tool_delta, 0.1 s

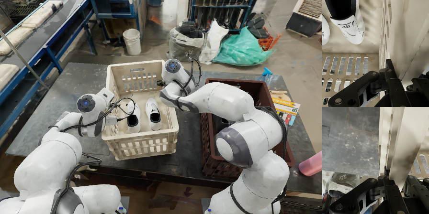R 20 776 771, -5 86 51, -99 1 -12, 14. L -326 782 609, -7 81 58, -99 0 -13, 14. Camera 1112, -2 79 61, 100 2 0

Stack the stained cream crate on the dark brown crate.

R485499450499503501486 L477501455501501501486
